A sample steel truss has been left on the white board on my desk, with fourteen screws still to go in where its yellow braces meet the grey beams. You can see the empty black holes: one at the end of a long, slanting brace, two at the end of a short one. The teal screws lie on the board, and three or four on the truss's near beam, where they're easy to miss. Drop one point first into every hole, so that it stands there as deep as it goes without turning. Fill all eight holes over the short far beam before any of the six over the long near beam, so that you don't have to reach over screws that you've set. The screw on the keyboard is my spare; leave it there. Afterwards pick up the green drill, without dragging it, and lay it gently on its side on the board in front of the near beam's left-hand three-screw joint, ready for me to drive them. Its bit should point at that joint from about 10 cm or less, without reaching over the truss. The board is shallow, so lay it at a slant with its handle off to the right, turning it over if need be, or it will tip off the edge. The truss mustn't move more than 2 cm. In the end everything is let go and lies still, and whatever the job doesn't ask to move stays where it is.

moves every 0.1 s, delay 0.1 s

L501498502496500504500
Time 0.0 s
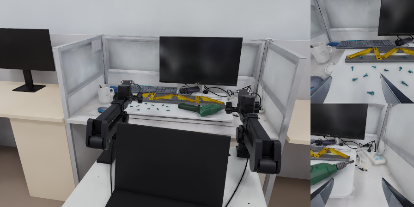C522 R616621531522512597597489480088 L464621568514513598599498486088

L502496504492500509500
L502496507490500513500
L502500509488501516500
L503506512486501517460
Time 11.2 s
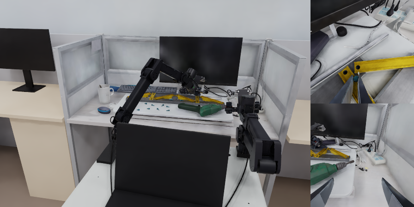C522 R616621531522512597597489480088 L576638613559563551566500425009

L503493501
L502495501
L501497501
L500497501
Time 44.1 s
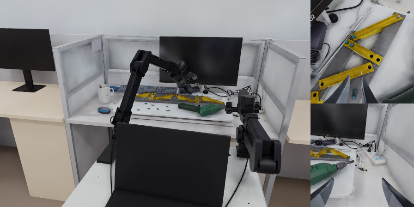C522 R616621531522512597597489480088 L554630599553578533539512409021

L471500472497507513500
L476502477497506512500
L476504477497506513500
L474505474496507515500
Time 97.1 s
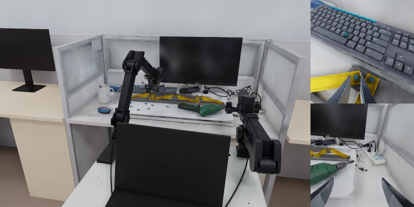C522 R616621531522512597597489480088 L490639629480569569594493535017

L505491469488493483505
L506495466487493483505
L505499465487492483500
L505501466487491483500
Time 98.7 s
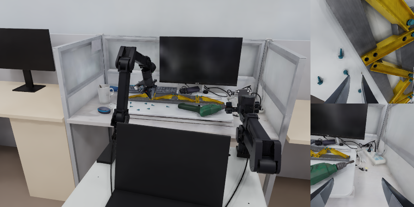C522 R616621531522512597597489480088 L495640594519597513549479585021

L503504488487493492500
L502503489488494493500
L503503489486493493500
L503504488487493494500
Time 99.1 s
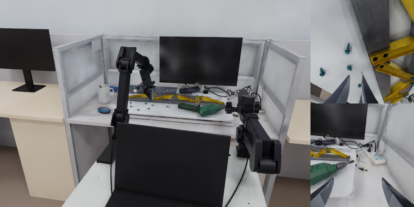C522 R616621531522512597597489480088 L495640591526597503541486590021

L502505488487493495500
L502504488488494494500
L502504490490496495500
L502501492494498497500
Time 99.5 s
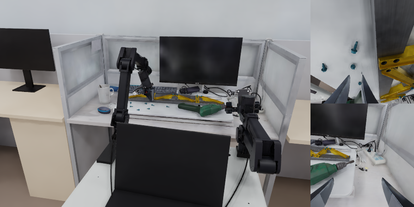C522 R616621531522512597597489480088 L496642589531595493533496594021

L502500494496499499500
L502500495497499499500
L502500495497499499500
L501500495497499499500
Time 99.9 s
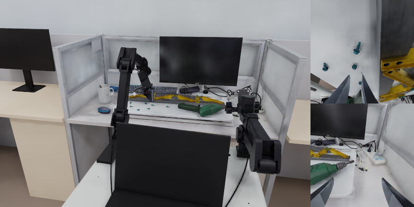C522 R616621531522512597597489480088 L496642589532595492532497595021

L501500496
L501500497
hold
hold
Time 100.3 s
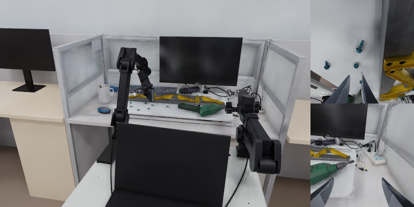C522 R616621531522512597597489480088 L496642587532594491531499595021

hold
L500507500
L500514500500501500500
L500516500
L500514502
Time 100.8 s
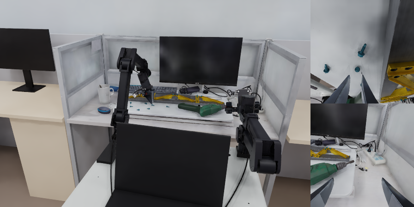C522 R616621531522512597597489480088 L496646587532594489531500595021

L500509502
L500507502
L500504501
L500503501
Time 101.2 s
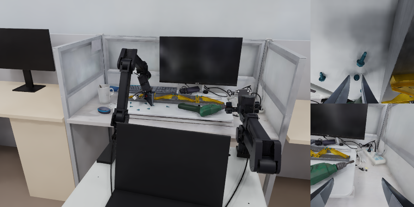C522 R616621531522512597597489480088 L496648587532594490531500595021

hold
hold
L501501500501501500479
L501501500501501500479
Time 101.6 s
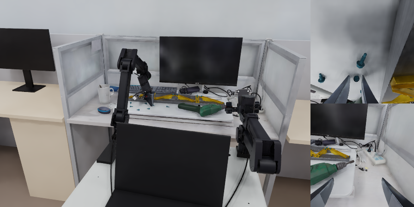C522 R616621531522512597597489480088 L496649587533594490531499595010

L499501500500501500490
L499501500500501500492
L499501500500500500492
L500501500500500500492
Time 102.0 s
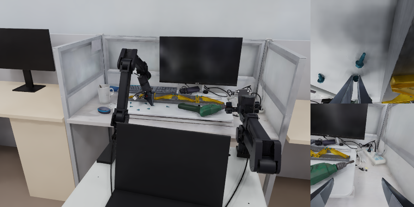C522 R616621531522512597597489480088 L496649587533594490532499595009

L500497501505502502492
L500492502511504504492
L500487505516506506492
L500483508519507506492
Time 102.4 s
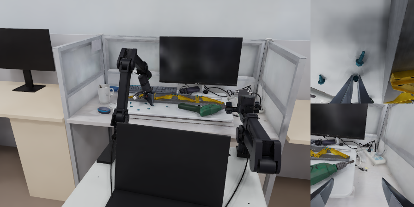C522 R616621531522512597597489480088 L496647587529596498536492593009

L500480513521508507492
L500478517521508508492
L500478520520508509492
L499480522520508509492
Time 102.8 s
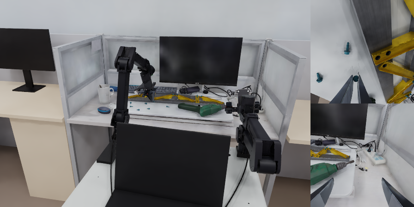C522 R616621531522512597597489480088 L496641592522596518547474584009

L499483523520509510492
L500483524520509510492
L501485523519510511492
L500486523519510512492
